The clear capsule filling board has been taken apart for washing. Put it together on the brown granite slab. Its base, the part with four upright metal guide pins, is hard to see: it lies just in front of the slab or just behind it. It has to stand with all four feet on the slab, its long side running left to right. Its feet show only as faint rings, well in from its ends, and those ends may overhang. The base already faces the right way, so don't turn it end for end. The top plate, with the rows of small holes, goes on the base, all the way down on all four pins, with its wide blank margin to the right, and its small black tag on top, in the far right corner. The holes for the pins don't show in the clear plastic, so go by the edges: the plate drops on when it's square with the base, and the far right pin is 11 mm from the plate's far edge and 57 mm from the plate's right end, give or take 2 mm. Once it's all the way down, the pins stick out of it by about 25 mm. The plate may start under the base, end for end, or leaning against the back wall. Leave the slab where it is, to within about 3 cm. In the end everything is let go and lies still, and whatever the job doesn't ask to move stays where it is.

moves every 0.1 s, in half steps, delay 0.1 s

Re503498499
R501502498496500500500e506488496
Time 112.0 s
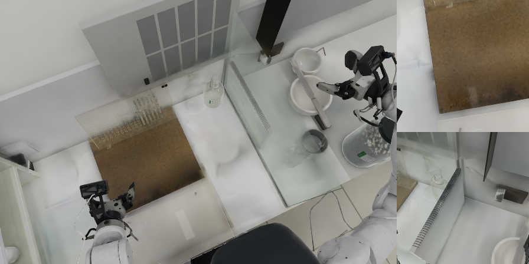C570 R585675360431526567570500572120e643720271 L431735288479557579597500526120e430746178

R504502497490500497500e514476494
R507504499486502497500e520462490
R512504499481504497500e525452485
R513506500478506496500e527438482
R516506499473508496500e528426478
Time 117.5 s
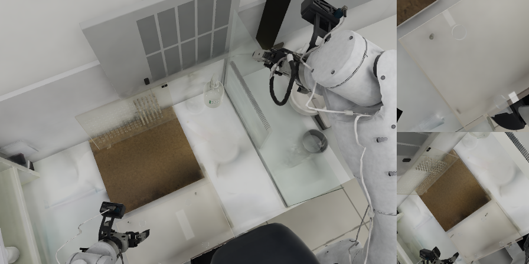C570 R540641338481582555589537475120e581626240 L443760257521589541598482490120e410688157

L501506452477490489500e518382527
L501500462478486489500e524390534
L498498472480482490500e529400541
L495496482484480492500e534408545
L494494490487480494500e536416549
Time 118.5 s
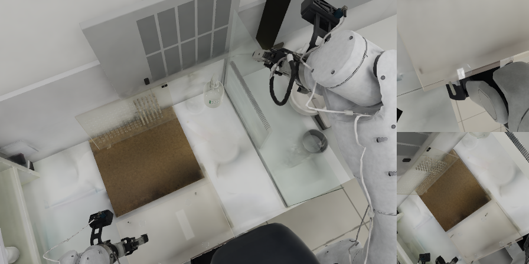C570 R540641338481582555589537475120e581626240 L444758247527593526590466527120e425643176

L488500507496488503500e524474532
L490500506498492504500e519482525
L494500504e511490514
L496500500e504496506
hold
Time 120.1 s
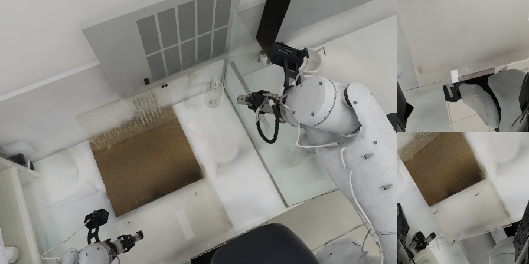C570 R532666324471587540593535493101e587625231 L442758249525593526588467535100e430637182

R471626428484470497500
R469628427483472498500
R470628425481472497500
R470630425481470497500
R470630425482470496500 L499508497498498499500
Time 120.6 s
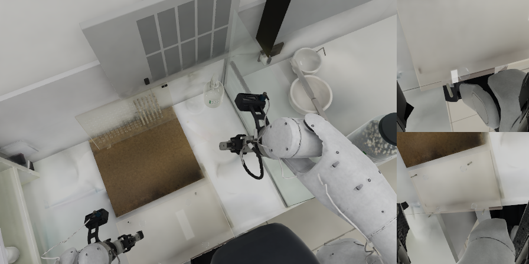C570 R523697307463591520593534514101e591625233 L442758249524593526588467535100e430638182

R472630424482470496500 L499514497
R472630424481470497500 L501524494497498496500
R472630424480470495500 L503532490496496494500
R475632423480470495500 L502542487496496494500
R479634425482472496500 L501550485495496493500
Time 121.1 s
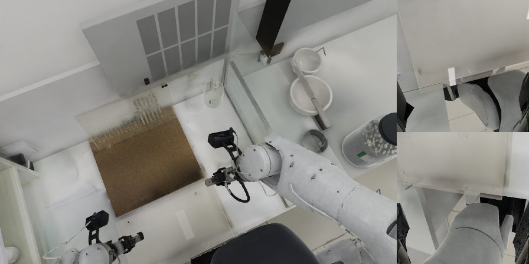C570 R513728290462592497586537534101e584627246 L442764247526593525586466537100e427640185

R488638429485478495500 L503552481494494490500
R492638434487480494500 L503552484495494491500
R503642439489486495500 L503552484495494493500
R511644445491490496500 L503552484495496493500
R520632454494494495500 L503544486496496494500
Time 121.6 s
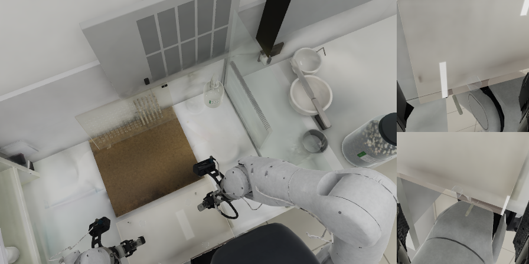C570 R508761277464592483580539545101e568636265 L442777243531593521582463543100e421648190

R521618461495498496500 L503538488496496494500
R519586469e472556553 L504528493498498495500
R515558478e492542543 L503520495497498496500
R505524489 L501510498
R502506496
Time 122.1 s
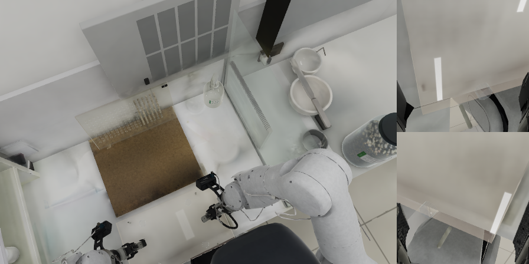C570 R512784270467592480580539546101e557650277 L442784240534592520580461546100e417654193

hold
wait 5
R500518500 L500518500
R502536501 L502534501
R503538499 L501536498
R502530501e499530524 L500530500
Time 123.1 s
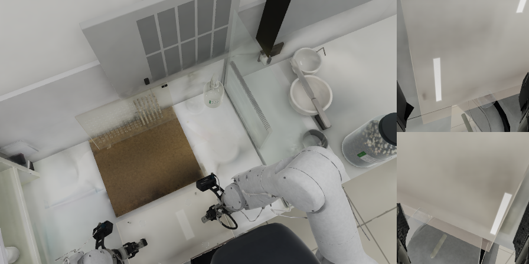C570 R512788270467592480580539546101e556653279 L442788241534592520580461546100e415657195

R500516500e506518519 L500516500
R497504501 L500506500
hold
hold
hold
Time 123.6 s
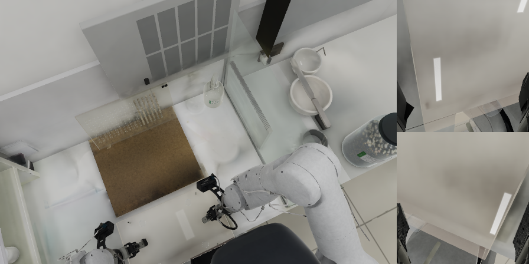C570 R512791270467592480580539546101e556656282 L442791241534592519580461547100e414660197

hold
hold
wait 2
R500500500500500500460 L502500501500500500460
R500500500500500500460 L500498500500500500460
R500500500500500500472 L501498498500500500472
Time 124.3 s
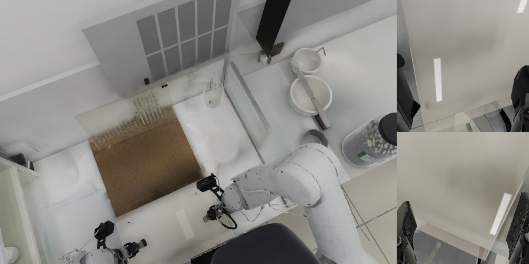C570 R513791271467593481580538546079e556656282 L441792241533592519580462546079e414660197

R490496493498500504489 L511496505504500497489
R485494490497500505495 L514494507504500495495
R484492488497498505500e512502508 L516492508
R486476489497498505500 L516476508
R486458489497500505500 L516458508
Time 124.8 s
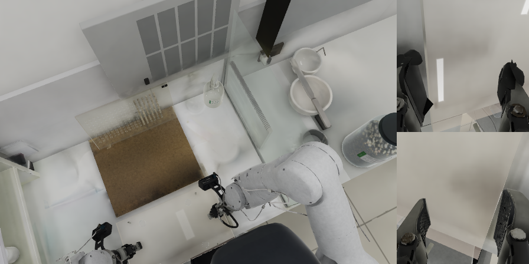C570 R514791272469593481581536546062e557656283 L440792240532593519580463547063e415660196

R486448487 L516450508503502495506
R487448485497498505500 L516448508
R487466485497496505500 L516466508
R489484486497496505500 L518484509
R490492484 L519492507
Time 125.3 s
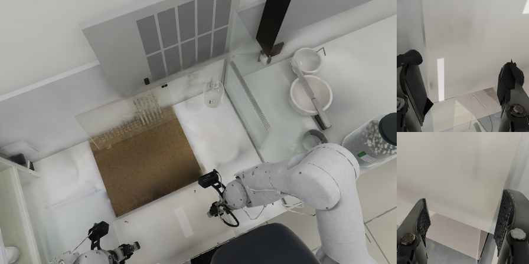C570 R514783273468593482581537545062e562650280 L439784240532593519580463547062e417654192

R490494484 L519492507
R490494484 L519492507
R490494484 L519492507
R490494484 L519492507
R490492484 L519492507
R490492484 L519492507
R490494484 L519492507
R488494483 L519492507
R488494483 L519492507
R490494484 L519492507
R481494497 L510492520
R474494512 L503492535
R453492551 L486492569
R441494576 L476492591
